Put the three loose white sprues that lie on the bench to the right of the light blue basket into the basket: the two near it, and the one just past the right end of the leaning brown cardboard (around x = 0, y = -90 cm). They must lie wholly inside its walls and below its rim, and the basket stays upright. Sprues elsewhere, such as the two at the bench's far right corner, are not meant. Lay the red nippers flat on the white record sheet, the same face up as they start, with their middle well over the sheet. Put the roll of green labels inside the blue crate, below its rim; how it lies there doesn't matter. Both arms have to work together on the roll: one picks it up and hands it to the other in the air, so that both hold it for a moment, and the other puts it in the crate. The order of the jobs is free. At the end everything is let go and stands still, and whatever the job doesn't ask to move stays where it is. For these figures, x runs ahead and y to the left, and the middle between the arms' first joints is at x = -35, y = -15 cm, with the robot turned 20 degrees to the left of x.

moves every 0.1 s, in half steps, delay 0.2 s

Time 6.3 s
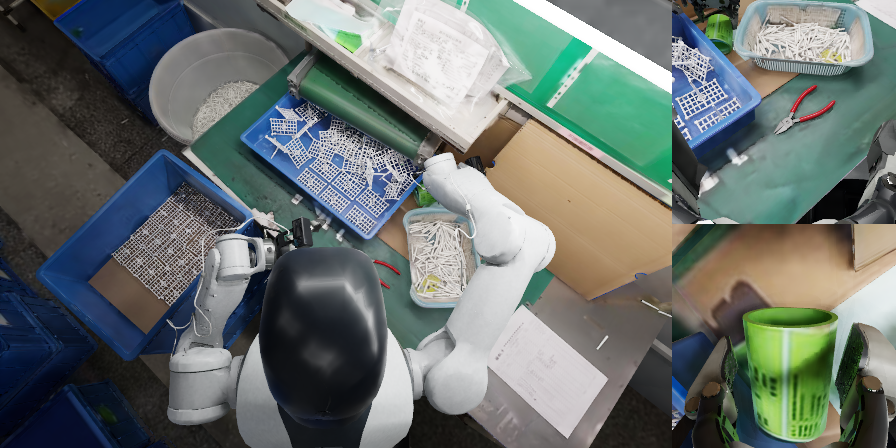C573 R585777367528592526528519406076e581666292 L498731306594528517518501402120e405758240

R492510502
R494510500499500504500
R494508500
R496504501501500502474
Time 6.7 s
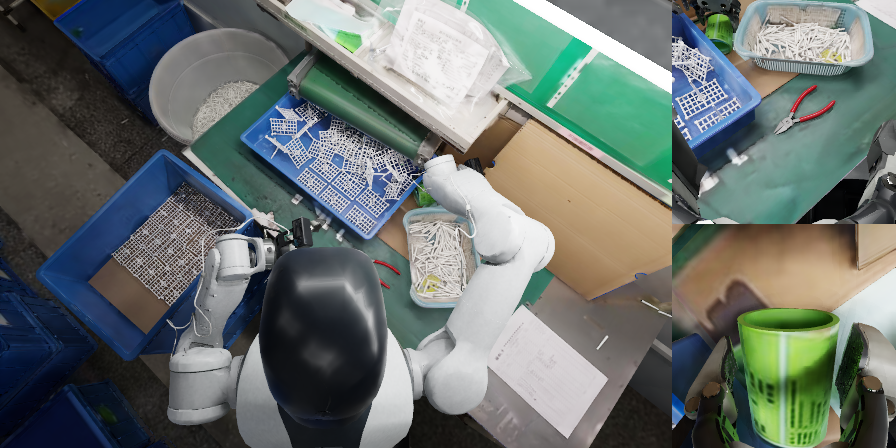C573 R584779367527593527527519406076e582667293 L498731306594528517518501402120e405758240

R496500501501498502474
R496500501501498502484
R496500501500500500488
R496498501500500500488
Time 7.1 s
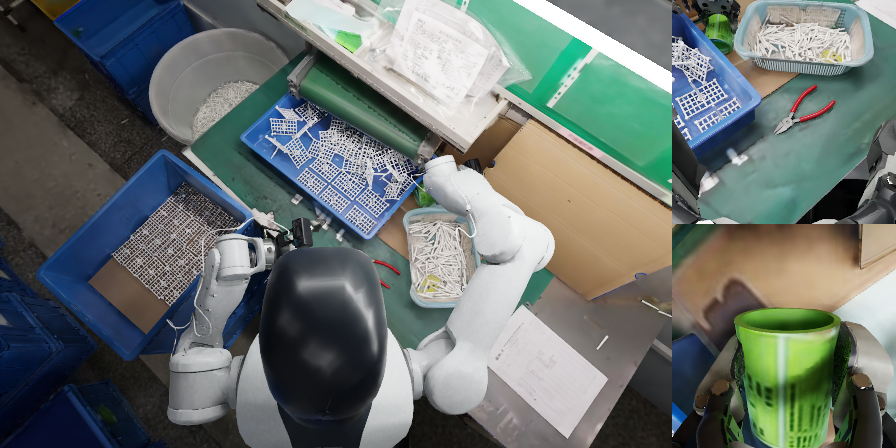C573 R584780367526593527528519406062e582668293 L498731306594528517518501402120e405758240

R496498501500500500488
hold
hold
hold
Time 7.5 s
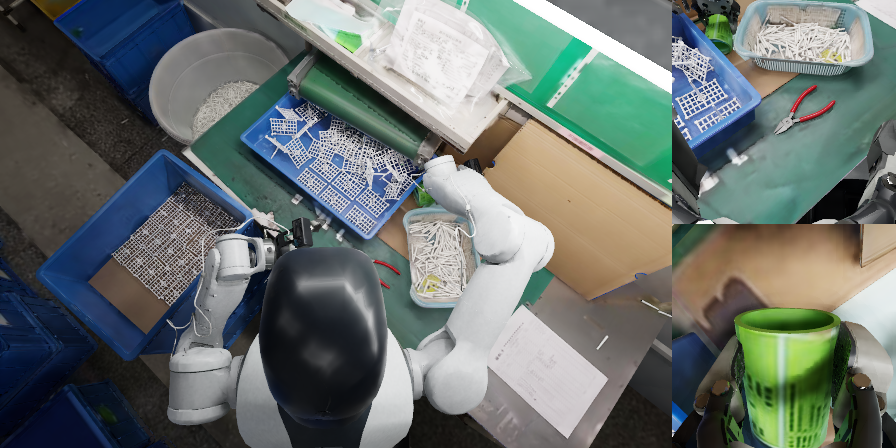C573 R584780367526593526527519406062e582667293 L498731306594528517518501402120e405758240

hold
R510484499503500495490
R520470496503498491490
R527460491506498487490
R532454490508498485490
R534450489507498483490
R534448489507498483490 Le487494500
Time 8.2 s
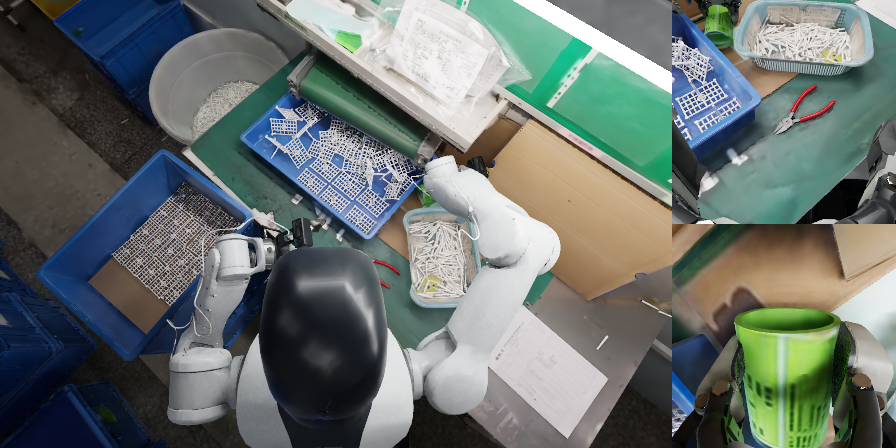C573 R588774366532590530530520407062e582663290 L498731306594528517518501402120e405758241

R528450489506498486490 Le485494500
R524452490506498487490
R505452490507498496490
R486450490506498504490
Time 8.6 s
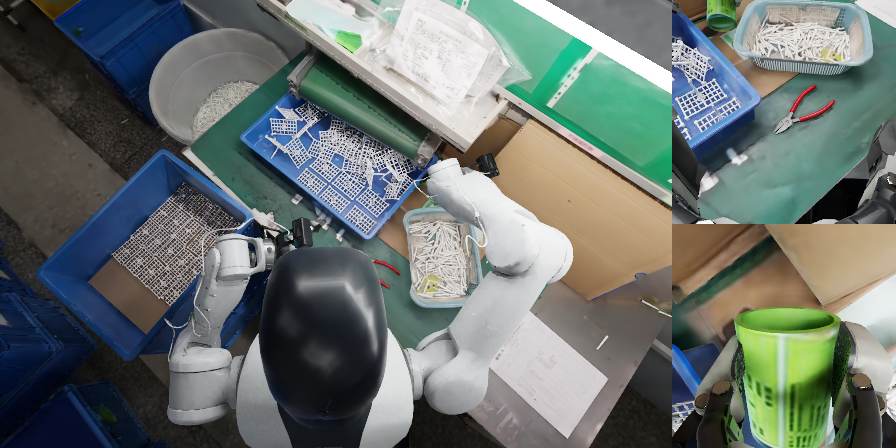C573 R594764364541584534533521408062e583657285 L498731306594528517517501402120e404758241

R456468495502500520490
R432486499500502534490
R422498492498500539490 L528510510501492496493
R423500483497498537490 L559520521501484491493
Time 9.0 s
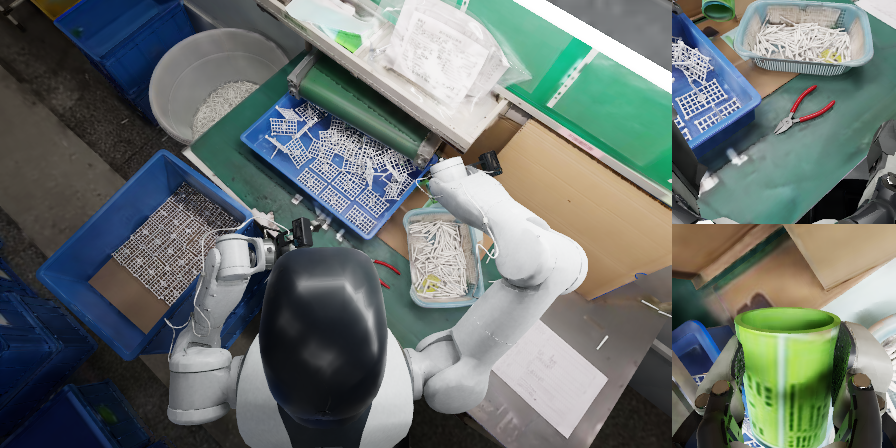C573 R588757362534587536532525409062e585652280 L498731306595528517517501402120e405758240

R439500452490492526490 L598530523501480483485
R455496426484488516490 L617536530502476480489
R457484413484486509490 L617536523500480481485e600518457
R454476408487484506490 L605532521501482483490e578508469
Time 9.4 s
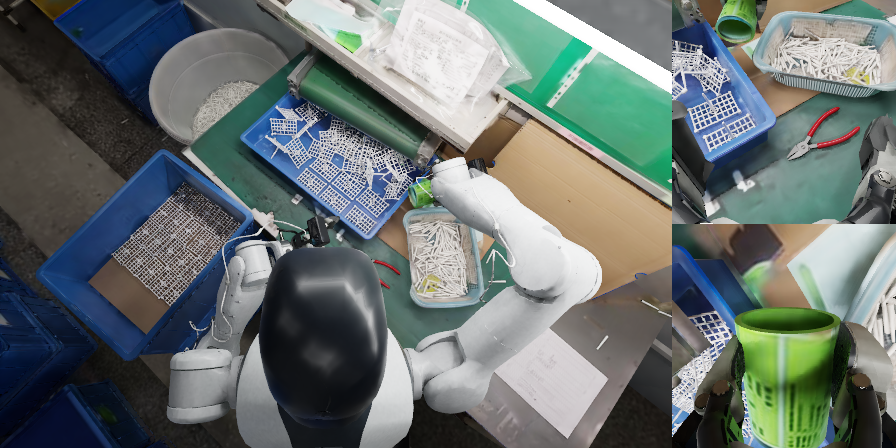C573 R574757355513594532529527408062e590651275 L511736313592521532532503405108e418763235

R448470422492484507490 L578528515501486489490
R445468434494488508490 L561520508499490492495
R453472452496492508490 L531510505499496496500
R464478465497494505490e481474474 L511504496
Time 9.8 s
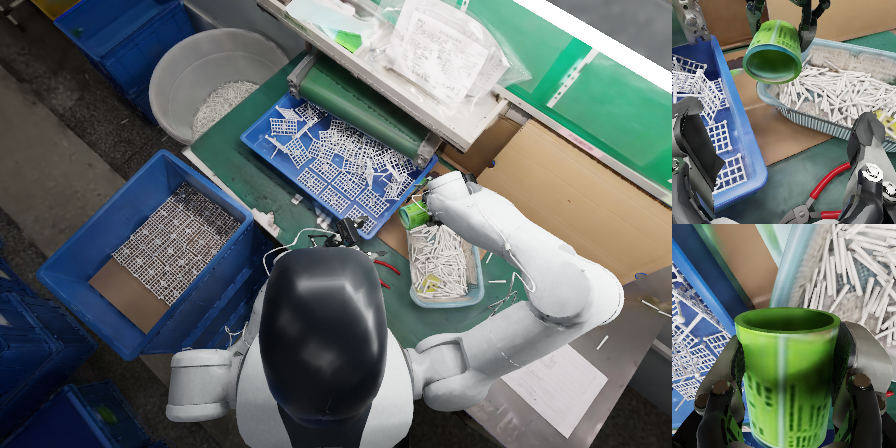C573 R564753338506597524538520410062e592646266 L529741319589511544545501410094e433765229

R482488483e481480487
R498496494
hold
hold
